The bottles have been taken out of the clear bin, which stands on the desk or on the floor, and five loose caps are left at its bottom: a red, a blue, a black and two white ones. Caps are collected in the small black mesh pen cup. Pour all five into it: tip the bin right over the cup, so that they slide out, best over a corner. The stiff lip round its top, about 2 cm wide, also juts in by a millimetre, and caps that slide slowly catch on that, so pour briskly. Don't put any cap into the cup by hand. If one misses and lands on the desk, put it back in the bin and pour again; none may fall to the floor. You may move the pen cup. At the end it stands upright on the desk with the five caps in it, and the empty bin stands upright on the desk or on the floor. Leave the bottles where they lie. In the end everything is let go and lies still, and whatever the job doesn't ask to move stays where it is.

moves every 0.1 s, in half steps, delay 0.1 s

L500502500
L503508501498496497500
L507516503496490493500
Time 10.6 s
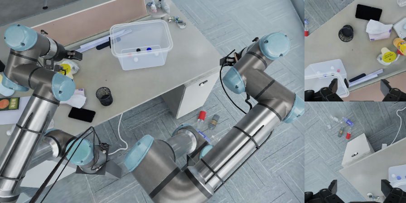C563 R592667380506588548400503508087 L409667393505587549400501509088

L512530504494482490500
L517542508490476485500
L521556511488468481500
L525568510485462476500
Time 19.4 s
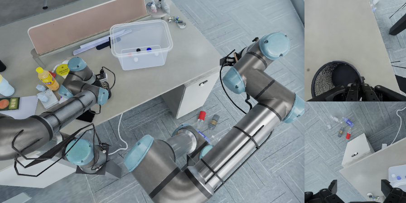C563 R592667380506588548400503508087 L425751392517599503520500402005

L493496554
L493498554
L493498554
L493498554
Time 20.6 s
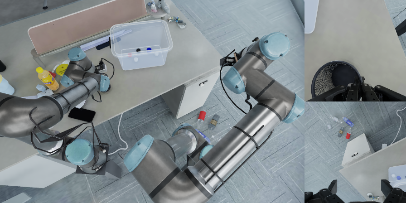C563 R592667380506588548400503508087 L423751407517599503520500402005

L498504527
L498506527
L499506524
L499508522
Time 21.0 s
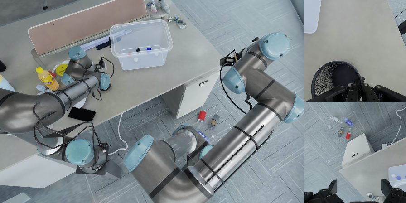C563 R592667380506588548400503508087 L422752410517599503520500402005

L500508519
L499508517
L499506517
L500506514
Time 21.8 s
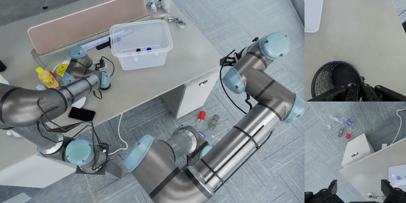C563 R592667380506588548400503508087 L422754412517599503520500402005

L501506509
L501506509
L501506509
L499506510
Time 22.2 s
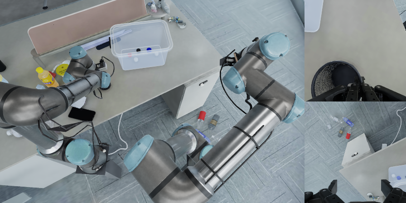C563 R592667380506588548400503508087 L422755413517599503520500402005

L499506510
L499506510
L501504509
L501504509
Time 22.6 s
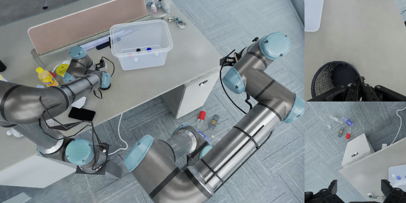C563 R592667380506588548400503508087 L422756414517599503520500402005

L501502506
L500502504
L500502504
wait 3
L499502503500500500540
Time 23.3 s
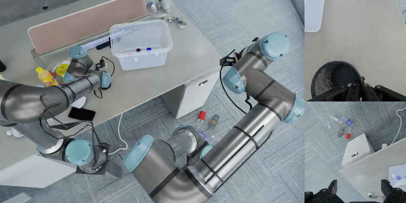C563 R592667380506588548400503508087 L422756414517599504520500402005

L501502502500500500540
L501500502500500500540
L501500502500500500540
L499500503500500500540
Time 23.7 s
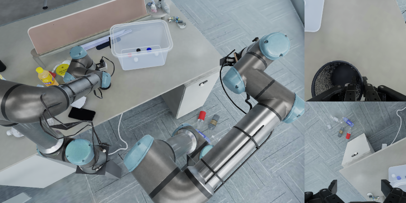C563 R592667380506588548400503508087 L422756414517599504520500402023

L499500503500500500540
L499500503500500500540
L499498503500500500540
L501498502500500500536
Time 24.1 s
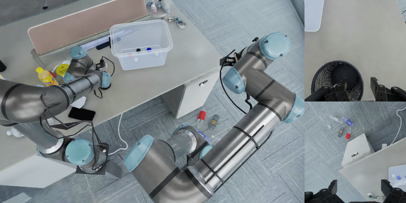C563 R592667380506588548400503508087 L422756414517599503520500402059

L501500502500500500522
L500500500500500500507
hold
hold
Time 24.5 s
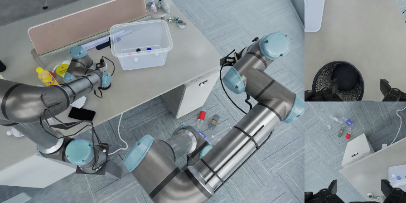C563 R592667380506588548400503508087 L422756414517599503520500402087

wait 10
L504482507
L516436518501500497500
L529372531501500494500
L542304537502500492500
L548258529502500492500
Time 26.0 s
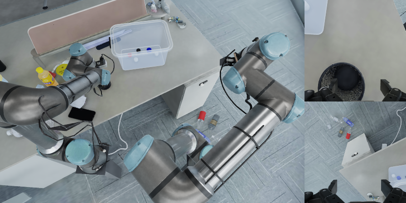C563 R592667380506588548400503508087 L423750416518598504520500402088

L539298518502500492500
L533302503501502494500
L525340494
L517386494
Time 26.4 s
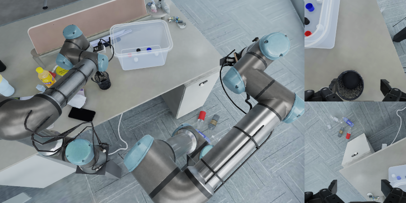C563 R592667380506588548400503508087 L428725419521598504520500402088

L511426495
L507458496
L503478498
L504490500
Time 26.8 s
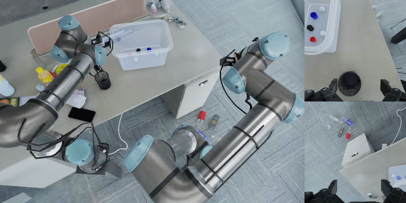C563 R592667380506588548400503508087 L429714418521598504520500402088

L503494501
hold
hold
hold
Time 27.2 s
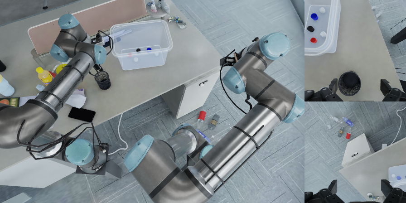C563 R592667380506588548400503508087 L430712418521598504520500402088

L500504500
L500504500
L500504500
L500504500
L499504498
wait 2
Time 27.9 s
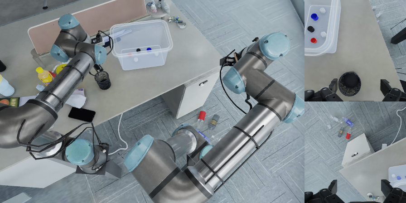C563 R592667380506588548400503508087 L430713418521598504520500402088

hold
L525498522503500493500
L595496573506500480500
L692492635512500459500
L681490625512500462500
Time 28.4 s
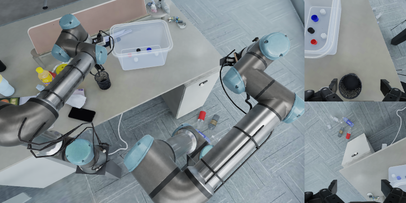C563 R592667380506588548400503508087 L433713421524597505520500402088

L754490655513502449500
L700492616509502461500
L751494624508506453500
L693494590506506464500
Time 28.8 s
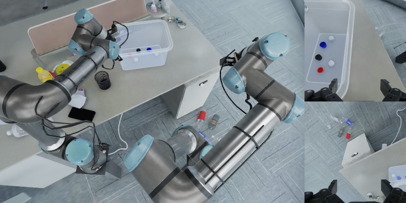C563 R592667380506588548400503508087 L459713438541591510520502402088

L717496587505508459500
L690498568503508463500
L643498548502506473500
L596498530500504481500
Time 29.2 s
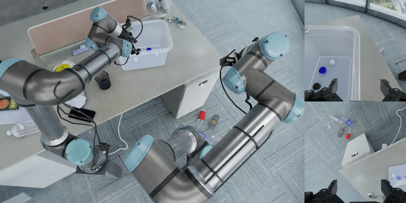C563 R592667380506588548400503508087 L484712448556583510517501401088

L553498517501502490500
L527498509
L512496504
L507496503
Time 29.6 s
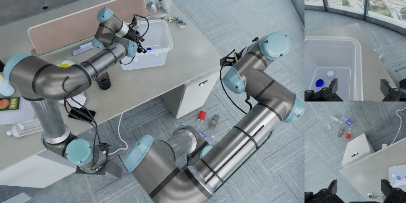C563 R592667380506588548400503508087 L492713451560579509516500401088

L504496502
hold
hold
hold
